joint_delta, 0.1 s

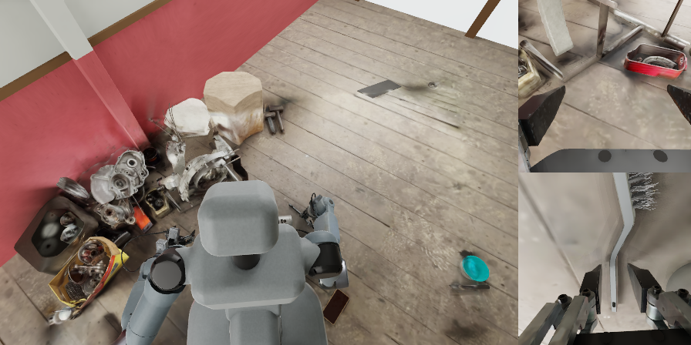R joints -63 74 35 73 141 28 57, 406 -300 17, 26 23 -94, -66 75 0, 30. L joints 119 -60 -48 -115 -26 7 15, 296 328 234, 78 -22 -58, -26 -97 1, 101. Camera -176 -38 1510, 51 -2 -86, -7 -100 -2

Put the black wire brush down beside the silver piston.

R497498500513499508508501
